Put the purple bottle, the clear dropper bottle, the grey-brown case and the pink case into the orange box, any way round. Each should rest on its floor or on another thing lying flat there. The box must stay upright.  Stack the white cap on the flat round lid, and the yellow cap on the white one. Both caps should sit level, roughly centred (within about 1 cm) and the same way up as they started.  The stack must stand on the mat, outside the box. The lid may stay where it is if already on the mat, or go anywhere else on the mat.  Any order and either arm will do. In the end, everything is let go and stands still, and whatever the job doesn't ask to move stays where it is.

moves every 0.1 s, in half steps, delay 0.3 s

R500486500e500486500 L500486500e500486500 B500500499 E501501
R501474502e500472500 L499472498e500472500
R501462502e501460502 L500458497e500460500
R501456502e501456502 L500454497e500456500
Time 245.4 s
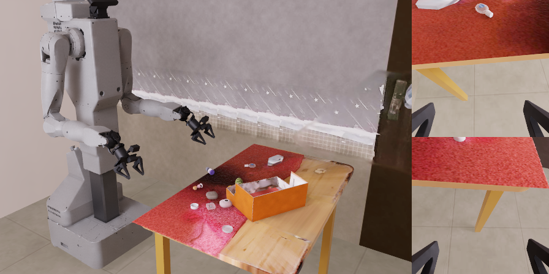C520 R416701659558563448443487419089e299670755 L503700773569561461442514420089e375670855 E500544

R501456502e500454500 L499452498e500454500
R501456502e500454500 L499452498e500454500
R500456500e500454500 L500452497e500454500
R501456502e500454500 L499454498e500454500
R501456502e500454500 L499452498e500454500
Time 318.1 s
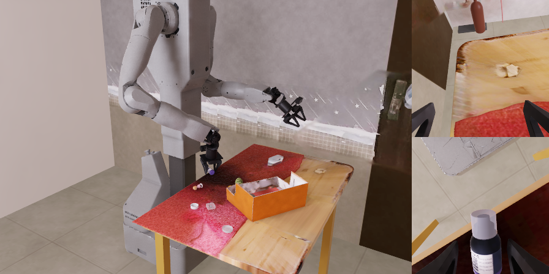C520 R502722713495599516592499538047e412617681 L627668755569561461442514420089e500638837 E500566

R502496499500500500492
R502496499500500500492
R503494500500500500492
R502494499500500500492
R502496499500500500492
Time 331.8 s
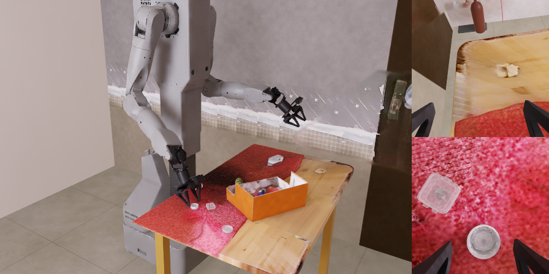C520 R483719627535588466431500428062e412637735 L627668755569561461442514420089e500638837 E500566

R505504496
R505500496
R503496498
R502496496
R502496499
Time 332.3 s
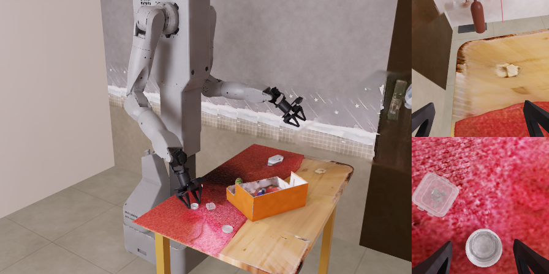C520 R483722627535588466431500428062e413637734 L627668755569561461442514420089e500638837 E500566

R500496497
R502496499
R502496499
R500496497
R500496497
R502496499
R502496499
R500494497
R502494499
R502496499
hold
hold
R500496497
hold
R499496498
R500496500
R500496500
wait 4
R497496500500500500495
R500496500500500500495
R498498501500500500492
R497498500500500500492
R497498500500500500492
R499496498500500500492
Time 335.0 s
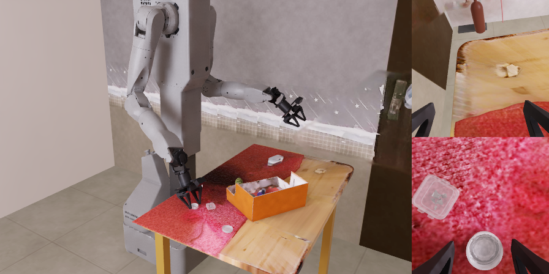C520 R484722626535588466431500428056e414637734 L627668755569561461442514420089e500638837 E500566

R500496500500500500492
R500496500500500500492
R500498500500500500492
R497498500500500500492
R499496498500500500492
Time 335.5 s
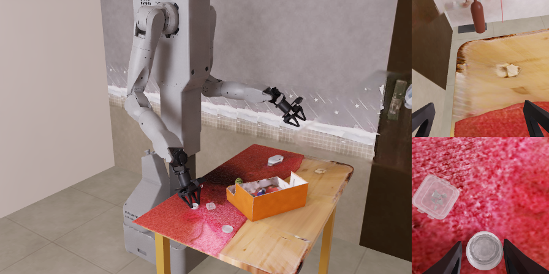C520 R484722626535588466431500428040e414637734 L627668755569561461442514420089e500638837 E500566

R500496500500500500492
R500496500500500500492
R500496500500500500495
R500496500500500500506
R500484497
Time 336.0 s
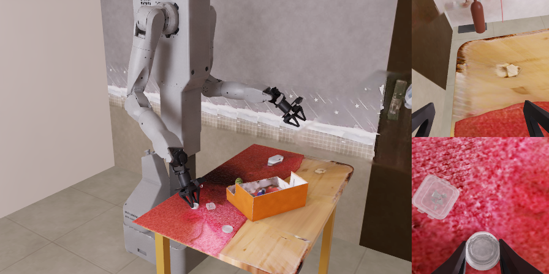C520 R484722626535588466431500428032e414637734 L627668755569561461442514420089e500638837 E500566

R502472496
R514454479500502500500
R523444465500504500500
R542446440500508500500
R560446414499510498500
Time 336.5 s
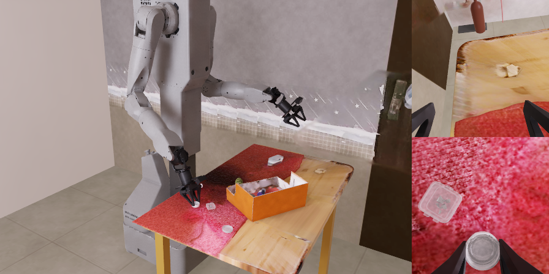C520 R485719626535587466431500428032e415637733 L627668755569561461442514420089e500638837 E500566

R569458405498512497500
R567472409498514497500
R560486417499514498500
R559492422502512499500
R561492426500510497500
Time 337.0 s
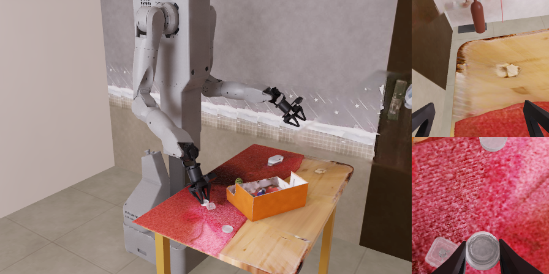C520 R496710611532588464426499433032e427636723 L627668755569561461442514420089e500638837 E500566

R560490424500510497500
R552492433499508498500
R547494439499508498500
R531498451
R522504463
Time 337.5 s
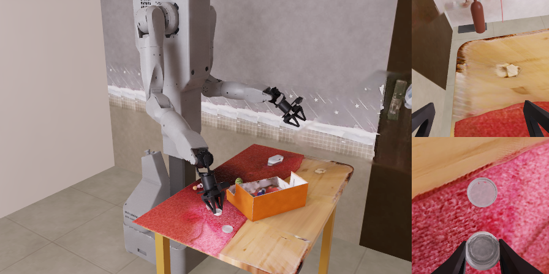C520 R509711594528588462420500441032e446631708 L627668755569561461442514420089e500638837 E500566

R512506473
R504510482
R504508489
R504508495
R504502495
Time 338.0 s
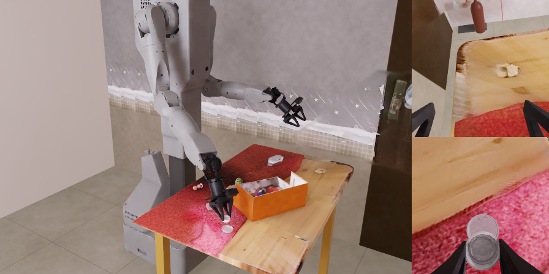C520 R515713585527588460418500443032e456624697 L627668755569561461442514420089e500638837 E500566

R502498493
R500496493
R501494494
R499492496
R500492497
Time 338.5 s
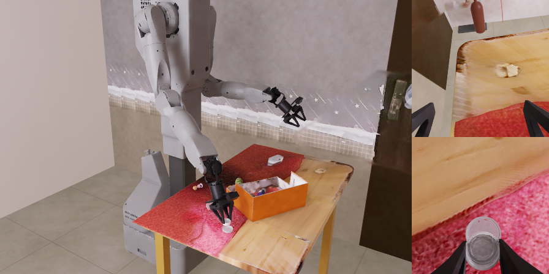C520 R516716584527588461418500443032e458622695 L627668755569561461442514420089e500638837 E500566

R500494497
R499496498
hold
R499496498
hold
R499496498
R499496498
R499496498
R499496498
R500496497
R502496499
R502496499
R502496499
R502494499
R502494499
R502496499
hold
R503496500
R502494499
R503494500
R501496502
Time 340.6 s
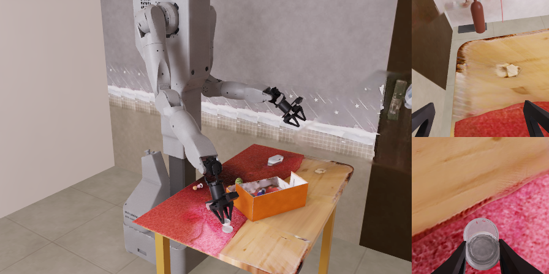C520 R515715584527588460418500443032e458622694 L627668755569561461442514420089e500638837 E500566

R504500499
R508504497
R510504493
R512502489
R508500491
R507500492
R505504496
R503504498
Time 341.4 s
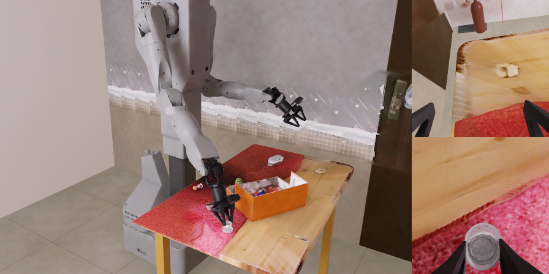C520 R517717583527588461418500443032e460620692 L627668755569561461442514420089e500638837 E500566

R500502497
hold
R500496497
R502494499
R504494499
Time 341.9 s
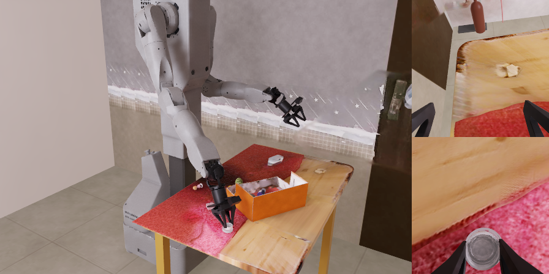C520 R517719582527588460418500443032e462618689 L627668755569561461442514420089e500638837 E500566

R503496500
hold
R503496500
R503496500
R503494500
R503496500
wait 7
R500496500
R500496500
hold
hold
hold
hold
hold
hold
R498498501500500500527
R498498501500500500527
R500498500500500500517
R500496500
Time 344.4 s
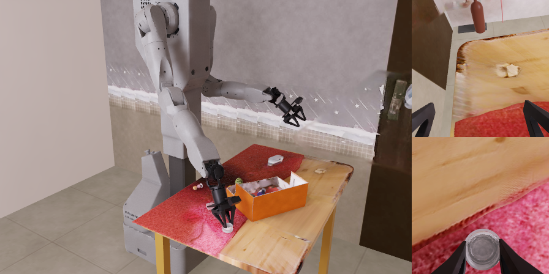C520 R517719582527588460418500443036e462617689 L627668755569561461442514420089e500638837 E500566

hold
hold
hold
R500488500
R500480500
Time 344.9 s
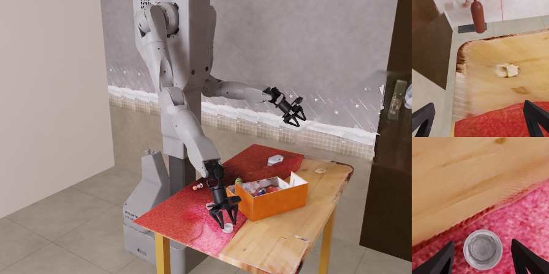C520 R518719581527588460418500443057e462618689 L627668755569561461442514420089e500638837 E500566

R498464501
R496454505499500498500
R497442512494498495500
R498432517492498493500
R496430531491498492500
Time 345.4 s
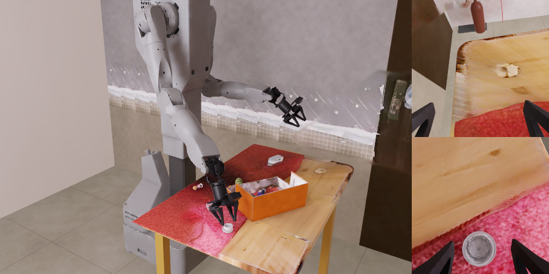C520 R517712580527587459418499443057e459620692 L627668755569561461442514420089e500638837 E500566

R496428538489498488500
R496434558488496487500
R496444574488494487500
R493462593488494487500
R493474603486496488500
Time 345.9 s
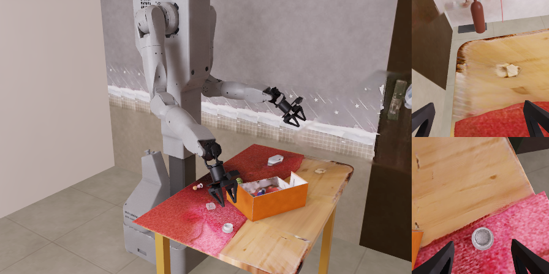C520 R518693584534580451419498442057e450629706 L627668755569561461442514420089e500638837 E500566

R493490616489494488500
R493500623490494490500
R492504632494494495500
R491506637498492497500
R492506642503492500500e434496595
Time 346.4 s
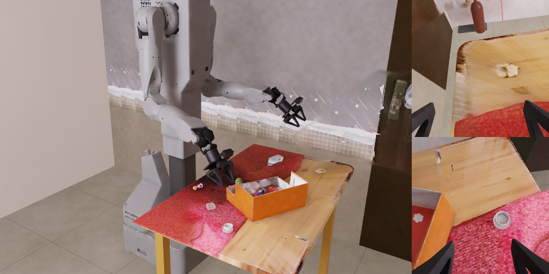C520 R517683606545569443422499438057e437637730 L627668755569561461442514420089e500638837 E500566

R488506640506492505500e431490585
R487508641513492510500
R485508635517494515500
R492522632521494517500e465484557
R505534632522494516500e471486545
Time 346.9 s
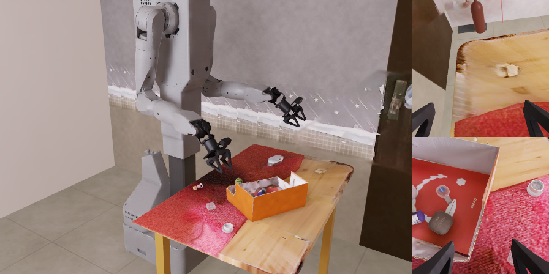C520 R517684640549569447427499432057e424638754 L627668755569561461442514420089e500638837 E500566

R505554599518496517500
R503570570516496518500
R509574538514498515500e508500484
R519564518509498508500e510504467
R519546495504498505500
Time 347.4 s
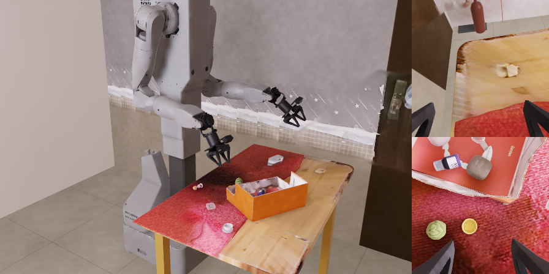C520 R517693669540583461430500429057e419636765 L627668755569561461442514420089e500638837 E500566

R509536478
R508526484
R510520490e495502466
R505512494e486500465
R500508487
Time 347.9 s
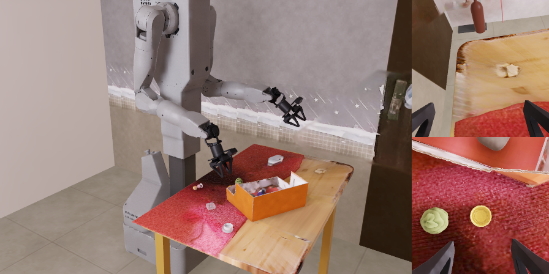C520 R521708673534588467431500428057e422637761 L627668755569561461442514420089e500638837 E500566

R498502487
R502498493
R503494498
R503496498
R502496499
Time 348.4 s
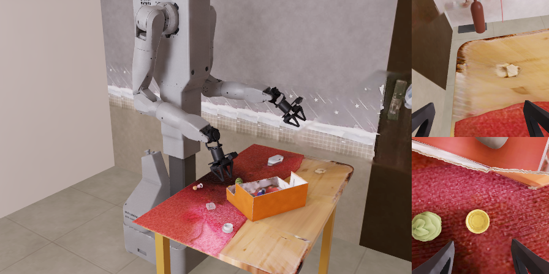C520 R521711671534588466431499428057e421638756 L627668755569561461442514420089e500638837 E500566

R502496499
R502494499
R502494499
R502496499
hold
R502496499
R502496499
R502494499
R503496500
R500496500
R500496500
R500496500
hold
R500496500
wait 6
R507504500
R514510499
R520520497
R522520496e510500470
R518512497e501500469
R511510494
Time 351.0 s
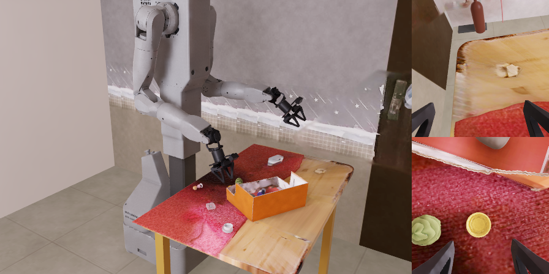C520 R522713671534588466431499428057e422638755 L627668755569561461442514420089e500638837 E500566

R499514483
R503514488
R506506495
R506504495e496498478
R506508495e495498476
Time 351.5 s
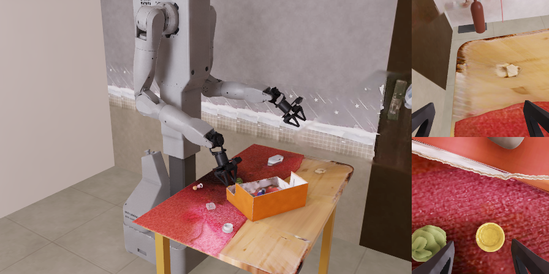C520 R526718671535588467431500428057e424638751 L627668755569561461442514420089e500638837 E500566

R501508492
R499504488
R502502493
R502500496
R500498497
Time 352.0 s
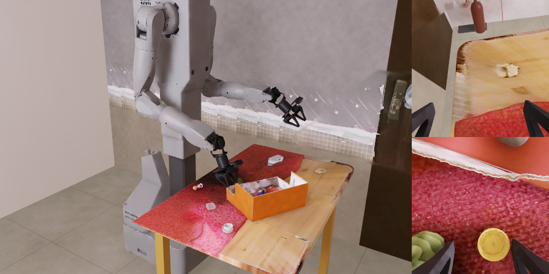C520 R527721671535588467431500428057e424638748 L627668755569561461442514420089e500638837 E500566

R500496497e496496491
R500496497
R499496496
R500496497
R500496497
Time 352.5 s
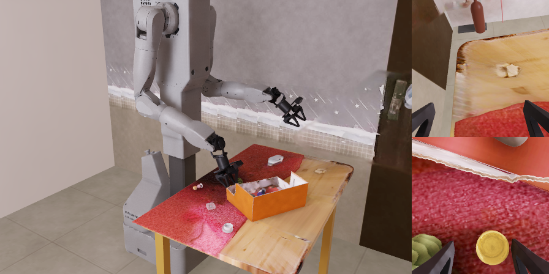C520 R527721670535588467431500428057e424638747 L627668755569561461442514420089e500638837 E500566

hold
R502496499
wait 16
R500496500502498499495
R500496500502498499495
R499496498500500500492
R500496500500500500492
R501496502502500499492
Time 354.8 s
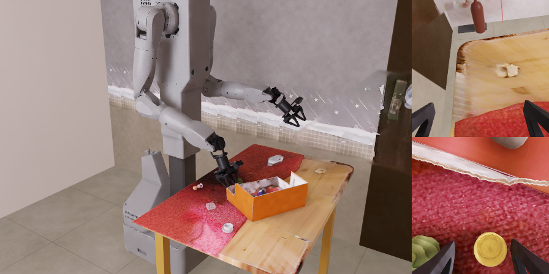C520 R527721669535588466431499428054e424638746 L627668755569561461442514420089e500638837 E500566

R501496502500500500492
R501496502500500500492
R501496502502500499492
R501496502502500499492
R501498502500500500492
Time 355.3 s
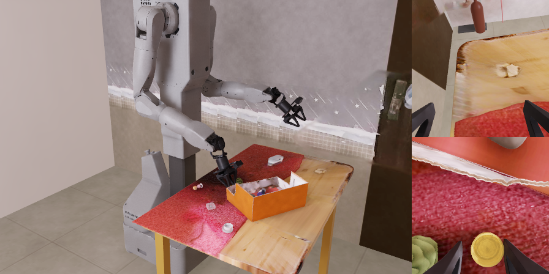C520 R527721669535588466431499427039e423638746 L627668755569561461442514420089e500638837 E500566

R501498502500500500492
R501496502500500500492
R501496502502500499495
R502496503502500499495
R496484508500500500506
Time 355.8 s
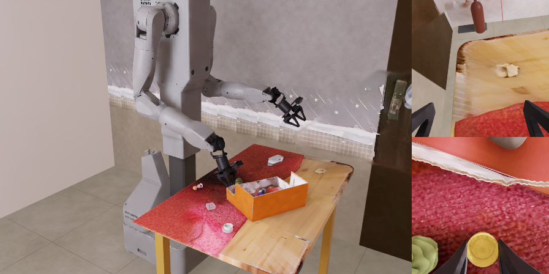C520 R527721669535587466431499427030e423638746 L627668755569561461442514420089e500638837 E500566

R491472514
R479444519
R461428522
R454420490
R454420452e451492469
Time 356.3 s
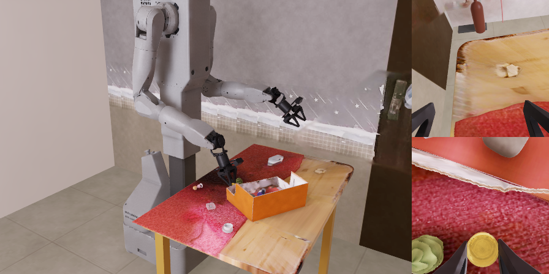C520 R527717670535587466431499427030e422638746 L627668755569561461442514420089e500638837 E500566

R462442401e468494421
R469458363
R480478345
R491486349
R495490351
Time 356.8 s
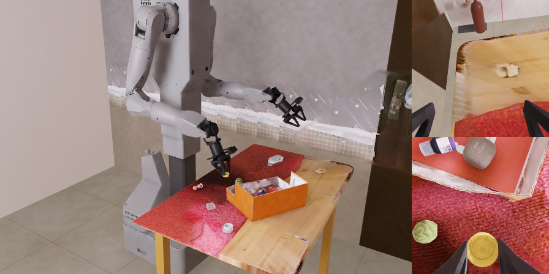C520 R519701661535588467431501427030e413637742 L627668755569561461442514420089e500638837 E500566

R492490350e515468371
R490490344e515460368
R488490338e524454369
R490492342
R497494354
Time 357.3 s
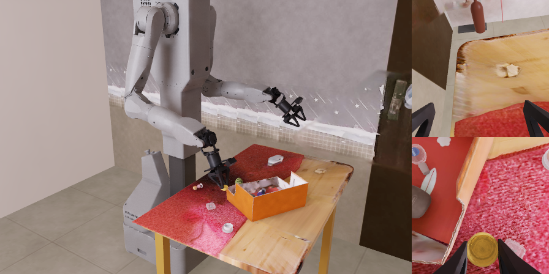C520 R516701626535588468431501427030e416633715 L627668755569561461442514420089e500638837 E500566

R502506380
R506518402
R509522433
R509520453
R512518473
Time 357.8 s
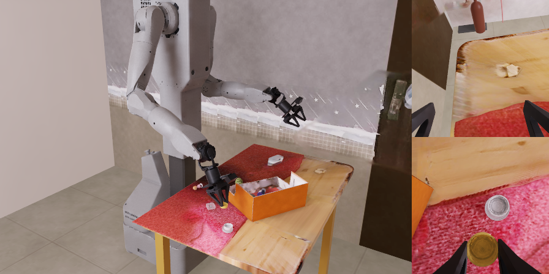C520 R514703593535587466431499427030e425624690 L627668755569561461442514420089e500638837 E500566

R512520489
R513516498
R513512500
R508508501
R507504500
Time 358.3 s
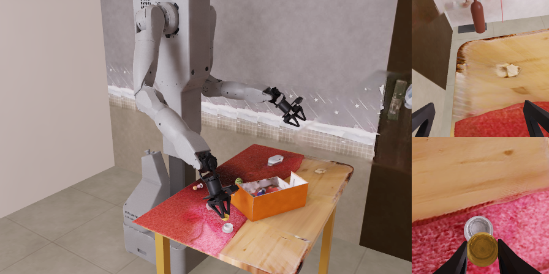C520 R515709583534587466431499428030e436619683 L627668755569561461442514420089e500638837 E500566

R507500502
R505498504
R504498505
R505498504
R504498505
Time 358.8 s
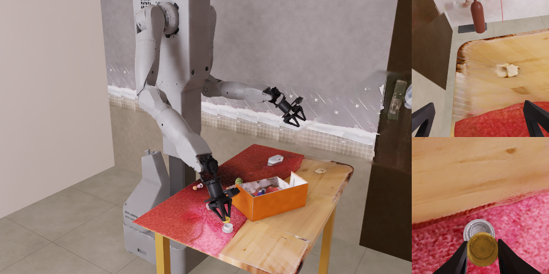C520 R515712583534588466431499428030e439618682 L627668755569561461442514420089e500638837 E500566

R506496505
R505496504
R504498505
R504498505
R504498505
R504498505
R504498505
R504498505
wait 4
R502502499
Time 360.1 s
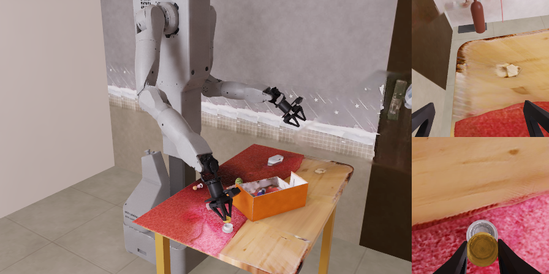C520 R516711583535587466431499428030e440618682 L627668755569561461442514420089e500638837 E500566

R504504495
R505508494
R510506493
R511500494
R509502496
R505506496
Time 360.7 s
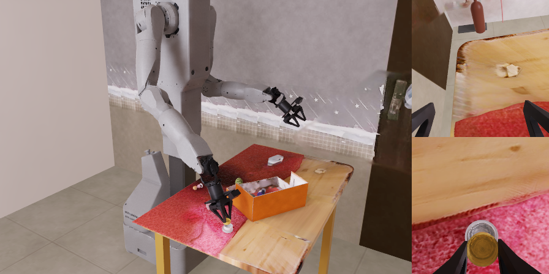C520 R516714583534588466431499428030e442618682 L627668755569561461442514420089e500638837 E500566

R503506498
R503502498
hold
hold
hold
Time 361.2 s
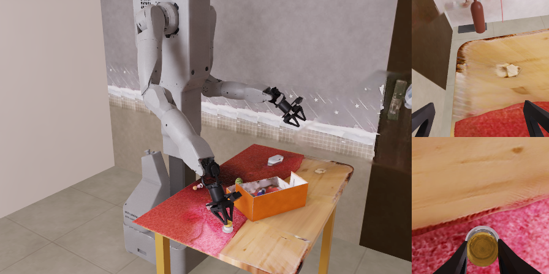C520 R517715582535587466431500428030e445617681 L627668755569561461442514420089e500638837 E500566

hold
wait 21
R500496500500500500527
R500496500500500500527
R500496500500500500517
R498494497
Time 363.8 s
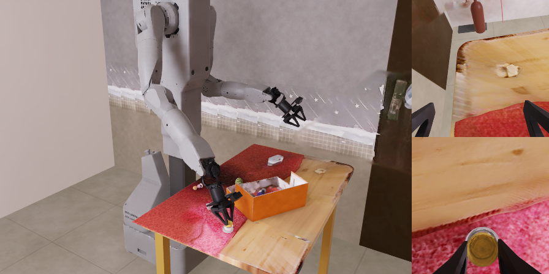C520 R518715582535587466431499428034e446616681 L627668755569561461442514420089e500638837 E500566

R499492496
R498494497
R498494497
R496488495
R495480496
R492460493
R486446491498502497500
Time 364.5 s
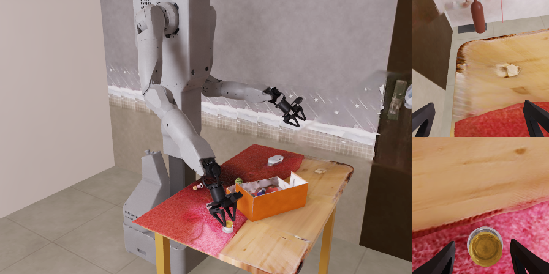C520 R518716582535587466431500427055e446617681 L627668755569561461442514420089e500638837 E500566

R469430479491502492500
R459426479487502490500
R446438478487502490500
R444450480487500490500
R454466482490500493500
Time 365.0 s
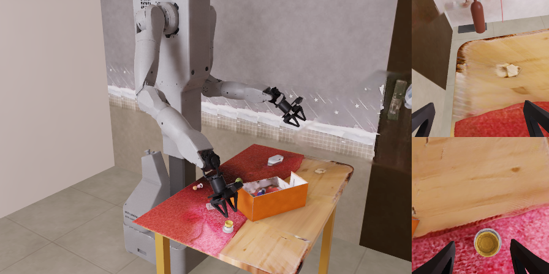C520 R519704582540584464432501427055e436619682 L627668755569561461442514420089e500638837 E500566

R461478485494500495500
R480486490
R494488495
R500490497
R502490496
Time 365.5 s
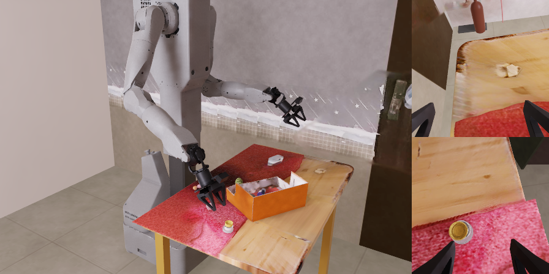C520 R508695578544579457431500427055e422620684 L627668755569561461442514420089e500638837 E500566

R499494496
R499492496
R499492496
R499492496
R500492497
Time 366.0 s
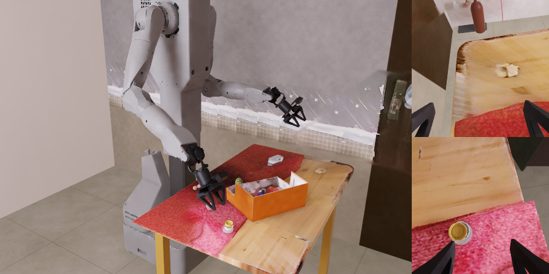C520 R508695577545578457431500427055e421620684 L627668755569561461442514420089e500638837 E500566

R502492496
R499492496
R501490494
R499492496
R499492496
